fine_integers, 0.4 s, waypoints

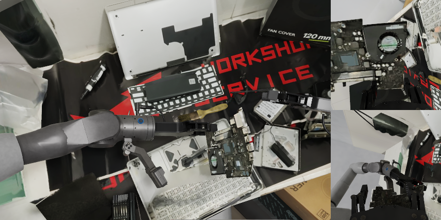R 362 -156 328, 22 97 -10, 33 -17 -93, 72. L 328 -47 182, 8 -96 -28, 7 29 -95, 52. Camera 132 52 894, 33 1 -95, 2 -100 0
36223,-15576,32811,-16896,-1220,-4390,7240,32812,-4687,18244,173,24384,-18142,5194

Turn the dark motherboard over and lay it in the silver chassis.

34074,-12220,35039,-16341,-1230,-1841,7240,34719,-7620,21513,866,21223,-21176,1064
